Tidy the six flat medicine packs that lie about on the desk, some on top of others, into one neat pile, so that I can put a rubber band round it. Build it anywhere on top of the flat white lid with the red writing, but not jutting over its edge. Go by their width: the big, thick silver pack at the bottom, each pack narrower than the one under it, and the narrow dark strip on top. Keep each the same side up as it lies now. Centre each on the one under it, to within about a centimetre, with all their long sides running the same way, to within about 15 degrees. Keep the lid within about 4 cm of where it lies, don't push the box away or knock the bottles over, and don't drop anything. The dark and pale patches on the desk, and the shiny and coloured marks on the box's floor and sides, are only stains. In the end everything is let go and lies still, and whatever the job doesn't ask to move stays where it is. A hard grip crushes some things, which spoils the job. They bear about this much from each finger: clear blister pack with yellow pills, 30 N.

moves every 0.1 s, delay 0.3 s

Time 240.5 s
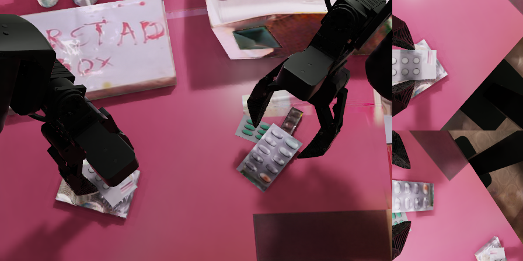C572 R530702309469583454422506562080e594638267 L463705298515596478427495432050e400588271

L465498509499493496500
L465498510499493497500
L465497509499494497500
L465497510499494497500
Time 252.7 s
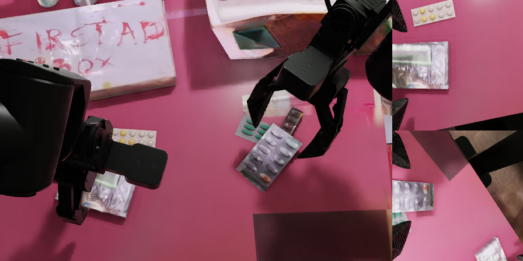C572 R530702309469583454422506562080e594638267 L459710297501600500475500403096e408585275

L501509501
L500508500
L500506500
L500503501500500500478
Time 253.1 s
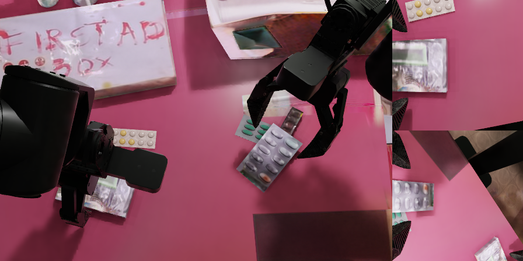C572 R530702309469583454422506562080e594638267 L459716297500600500475500403096e408589277

L501501501500500500478
L501501501500500500481
L501501500500500500491
L500501500500500500495
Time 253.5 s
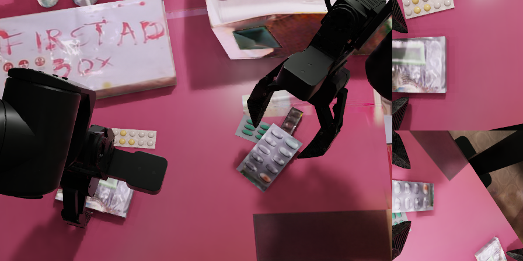C572 R530702309469583454422506562080e594638267 L459718297500600499476500403088e409591277

L500500500500500500495
L500500500500500500495
L500495500500500500505
L500490500
L500481500
L501474501
L502481502
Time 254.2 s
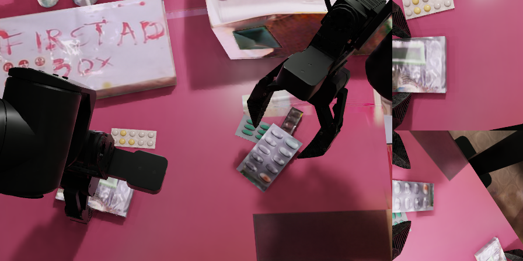C572 R530702309469583454422506562080e594638267 L459717297500600499476499403079e409590277

L501491502
L500498499
hold
hold
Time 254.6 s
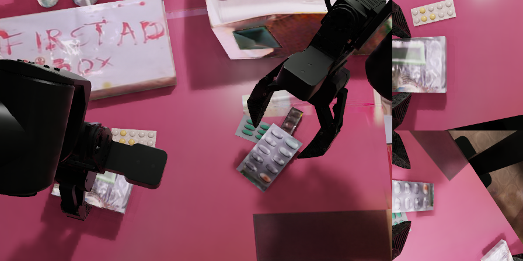C572 R530702309469583454422506562080e594638267 L459710297500600500475500403079e407586275

L502495511500504500500
L505491523500508500500
L505490534501508500500
L504492536500507501500
L503493538500506501500
L503493538501505500500
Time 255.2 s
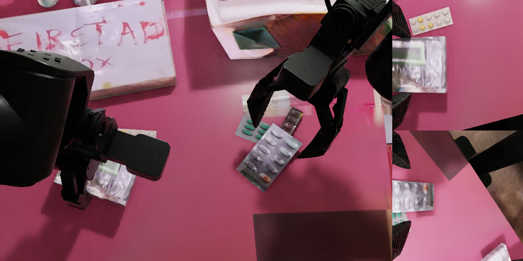C572 R530702309469583454422506562080e594638267 L461708302501600499468499405079e409585275

L502494537501505500500
L502495537500505501500
L501496537500504501500
L502496537500504500500
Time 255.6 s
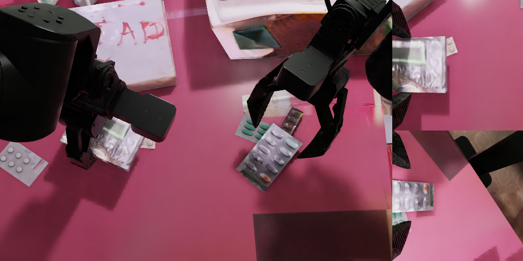C572 R530702309469583454422506562080e594638267 L463705317500600499459499409079e413585277

L502496537500504500500
L502496538501503500500
L502496538501503500500
L502496536500503500500
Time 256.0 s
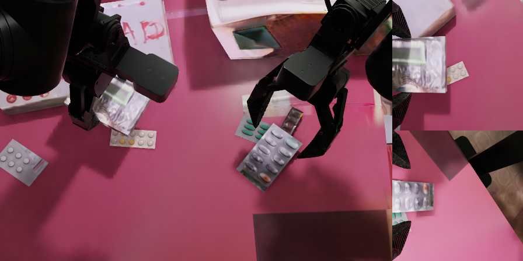C572 R530702309469583454422506562080e594638267 L464703331499600498453498412079e418588280

L502498523
L502500520501501500500
L502500520500502500500
L501499521500502500500
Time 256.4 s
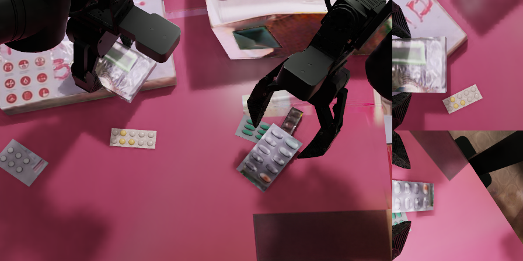C572 R530702309469583454422506562080e594638267 L464701345499600498449498414079e423593283

L500500515
L501501512
L501502511500501501500
L501502510e503514503
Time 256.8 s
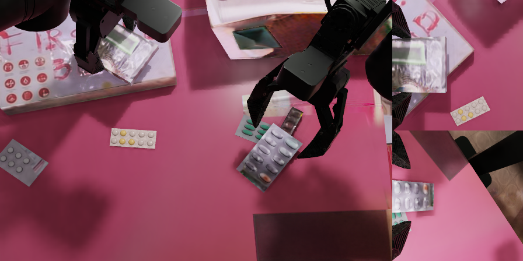C572 R530702309469583454422506562080e594638267 L465701352499600498447498415079e427598285

L501502508e501514502
L502502507
L501502508500501499500
L501502508
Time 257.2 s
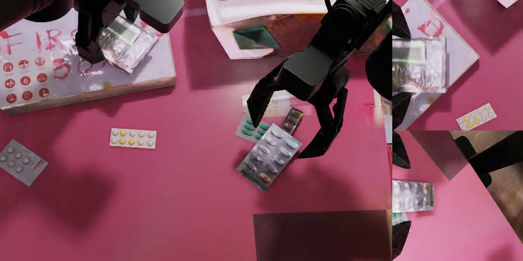C572 R530702309469583454422506562080e594638267 L465701356498600499446498416079e430602286

L500502505
L500501502
hold
hold
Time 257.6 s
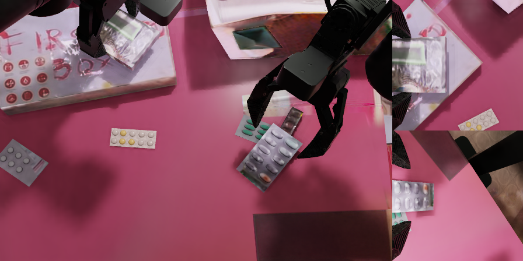C572 R530702309469583454422506562080e594638267 L465702359499600498445498416079e432606287

hold
R499509499502501500500 L501504501
R498519498503501501500 L502508502501501501500
R500525496502500501500 L502511502
R501527496e500501499 L501511501
R500521497e499497502 L498511500
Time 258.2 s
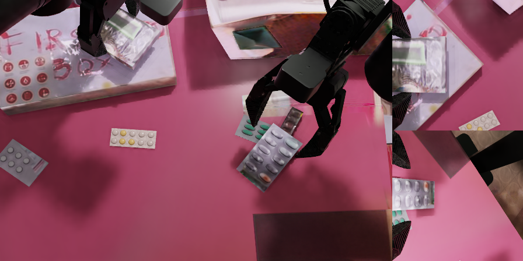C572 R529704309469584456422504563080e594639267 L466703360499600499445498416079e433607287

R501514499 L498511500
R500506501 L499509500e499511500
R500505500 L499506500e498510500
R500503500501500500473 L502503499499500499515
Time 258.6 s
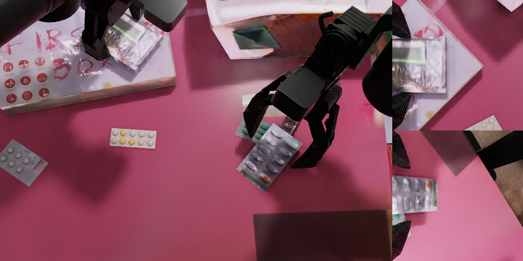C572 R529713308468584457422503563080e593640266 L466707360498600499445499417079e434610287

R500503499501500500473 L500501500500500499515
R501501499500500500478 L500500501500500500513
R502502499500500499490 L499500500500500500507
R502502499
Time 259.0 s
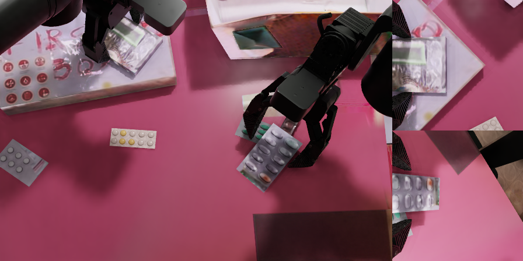C572 R529714309468585458422502563069e593640267 L466709360498600499444498417084e434613287

R503502499
R503502499
R502502499
R501497499 L500494500
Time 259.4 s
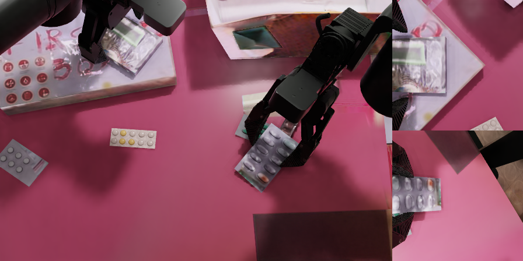C572 R528714308468585458422502563056e593640267 L466709360498600499444498417094e434613287

R501492499 L500490500
R500481500e507486502 L500481500
R499472501e509481503 L501475500
R500479504 L501482501
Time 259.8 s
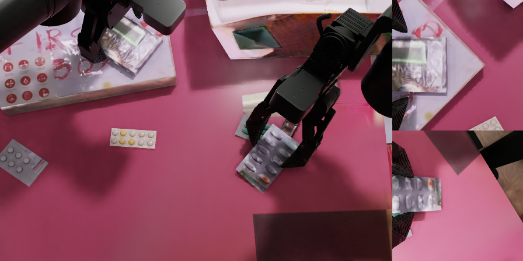C572 R529714308469585458422503563055e594639267 L466708360498600499444498417094e433612287

R500490504 L501493501
R499497501
R498497501
R498497501
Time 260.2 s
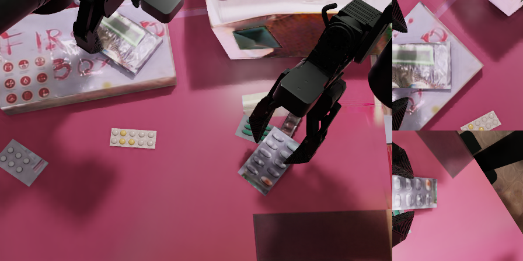C572 R530707308469585458422503563054e596635267 L466701360498600500444499417094e432608287

R498497501
R498497501
R498498501
R499498500
R499499500
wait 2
R500497501500500500525
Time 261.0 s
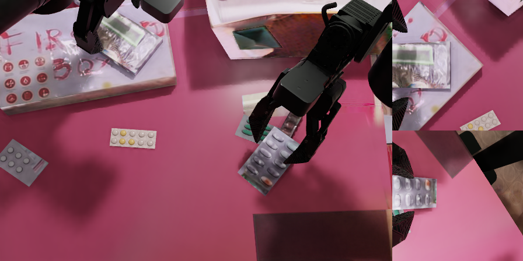C572 R529707308469585458422503563054e596635267 L466701360498600499444499417094e432608287

R500495500500500500525
R500496501500501500520
R500499500500500500508
hold
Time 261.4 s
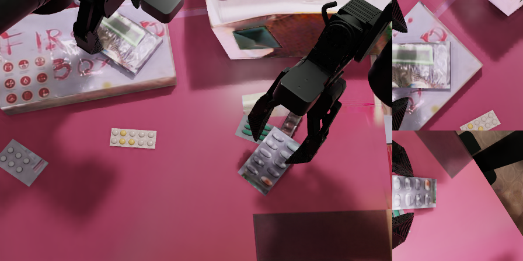C572 R529706308469585458422503563064e596635267 L466701360498600499444499417094e432608287

hold
hold
L493501490
L486502481
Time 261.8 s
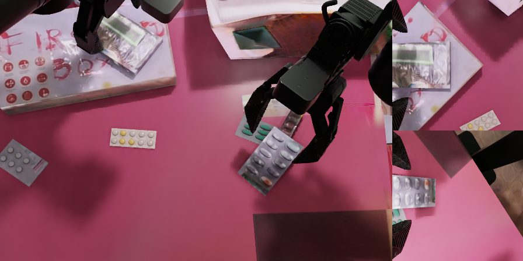C572 R529705308469585458422502563078e596634267 L466701360498600499444499417094e431607287

L480500475500499500494
L479499474500500500494
L478498473501500500493
L478498473501500500495
L479498472500500500495
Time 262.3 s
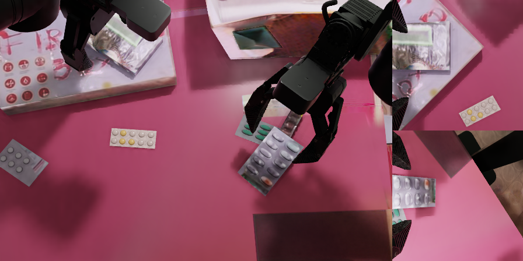C572 R529705308469585458422502563078e596634267 L460702352499600499445498416093e421603284

L479498473
L478498473501500500494
L478498473
L478497473501500500494
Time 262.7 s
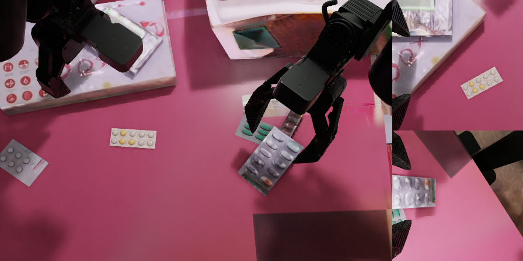C572 R529705308469585458422502563078e596634267 L452702341499600499445498416086e408597279

L479497473
L479497473500500500495
L479497473
L478497474501499500495
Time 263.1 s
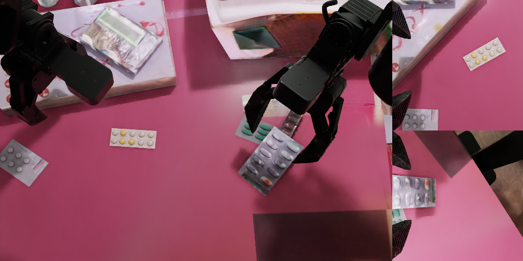C572 R529705308469585458422502563078e596634267 L443702329499600499446499416080e397594271

L479498474
L488498484
L490499487
L488500487
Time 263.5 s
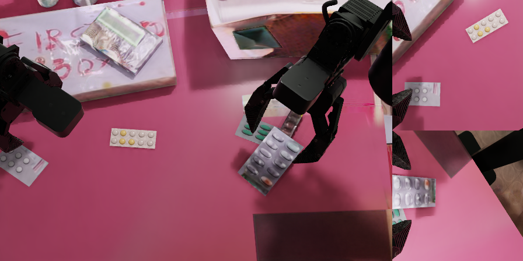C572 R529705308469585458422502563078e596634267 L434702318499600499446499416075e387593262

L487501485
L491500490
L494503494501500500495
L495505496501500500495
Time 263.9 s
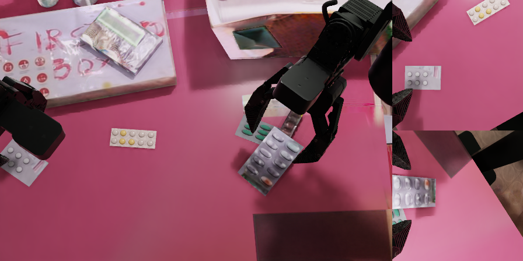C572 R529705308469585458422502563078e596634267 L429702311499600499446499416074e382594255

L496505496
L497505497
L497505498
L496505498
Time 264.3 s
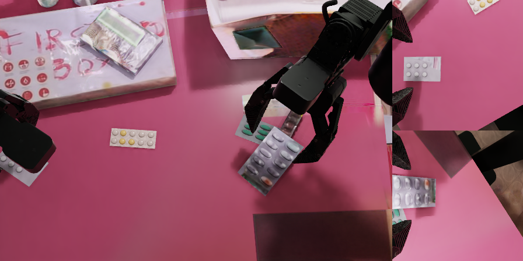C572 R529705308469585458422502563078e596634267 L427704308499600499446499416070e379595252

L496505497
L498503498
hold
hold
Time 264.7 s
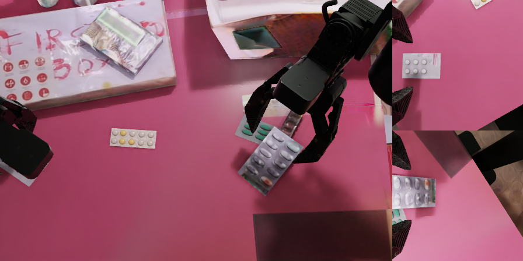C572 R529705308469585458422502563078e596634267 L425705307499600500446500416070e378596251

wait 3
R499507495500500502500
R497514490
R498519489500500502500
R499519491
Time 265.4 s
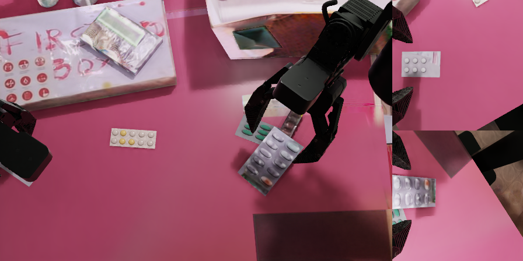C572 R529706308468585458422502563078e596635267 L425706306499600500446500416070e378596250

R501516494
R501513497
R500509499
R499506499
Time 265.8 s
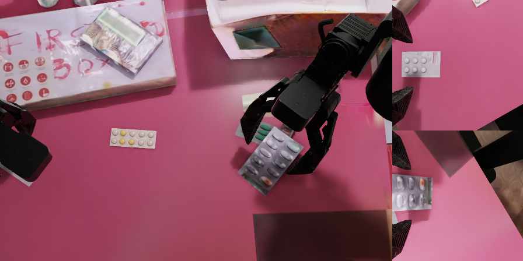C572 R528712305467585458422500562078e597637265 L425706307499600500446500416070e378596250

R500503500500500501475
R500502500500500501475e500496502
R500501500499500500479e500496502
R501500501500500499491
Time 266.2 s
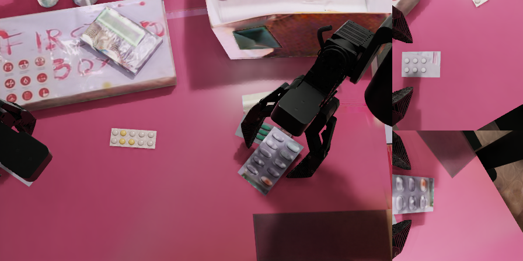C572 R528715305467585458422500562076e596638265 L425706307499600500446500416070e378596250

R500500500500500500493
R499500500500500500493
R500500500500501500493
R500495500
